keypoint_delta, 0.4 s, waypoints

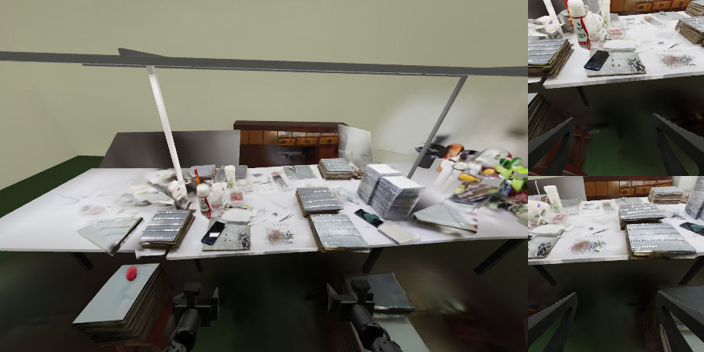R 287 630 302, -5 36 93, 100 3 4, 89. L -195 645 290, -2 40 92, 100 2 1, 90. Base. Camera 827, 1 52 86, 100 -2 0

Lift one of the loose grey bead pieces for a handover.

R500500500 L500500500496500500504500500 B520498500
